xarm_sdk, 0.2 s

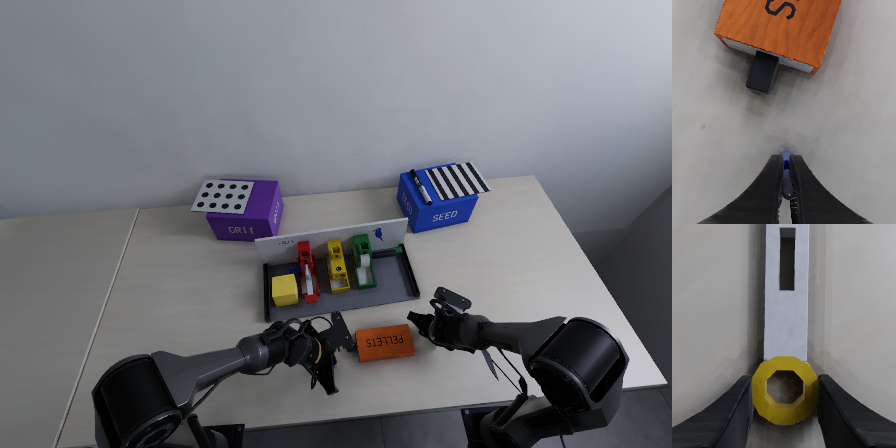R 225 -231 18, 30 -17 -94, -58 -82 -3, 37. L 164 42 57, 12 -32 -94, -94 -35 0, 5. Camera -77 17 874, 62 -1 -79, -6 -100 -3
right.set_servo_cartesian([225.2, -231.4, 17.8, -178.1, -20.1, -35.8])
right.set_gripper_position(316)
left.set_servo_cartesian([164.2, 42.3, 56.8, 179.9, -20.2, -69.7])
left.set_gripper_position(46)

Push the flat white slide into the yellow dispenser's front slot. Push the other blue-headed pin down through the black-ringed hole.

right.set_servo_cartesian([222.8, -234.1, 19.7, -180.0, -20.1, -34.8])
right.set_gripper_position(91)
left.set_servo_cartesian([164.1, 43.4, 61.4, 179.9, -20.2, -69.2])
left.set_gripper_position(0)
